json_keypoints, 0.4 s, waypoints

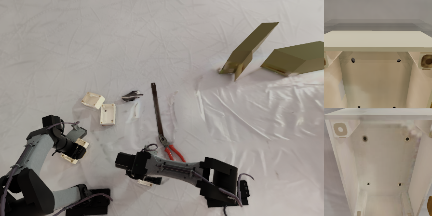R 83 49 47, -12 7 -99, -31 -95 -2, 94. L 215 383 33, -2 0 -100, -50 -87 1, 67. Camera 42 -28 886, 39 -2 -92, -6 -100 0
{"right": {"points": [97.9, 40.9, 166.1, 100.5, 103.0, 48.7, 65.3, -5.4, 46.0]}, "left": {"points": [217.7, 383.2, 153.3, 193.7, 344.9, 33.9, 237.2, 420.6, 32.7]}}

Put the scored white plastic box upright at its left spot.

{"right": {"points": [91.7, 37.7, 145.1, 91.7, 96.7, 26.1, 56.9, -11.9, 26.9]}, "left": {"points": [217.2, 386.2, 145.4, 199.4, 356.9, 25.6, 233.2, 414.9, 25.2]}}
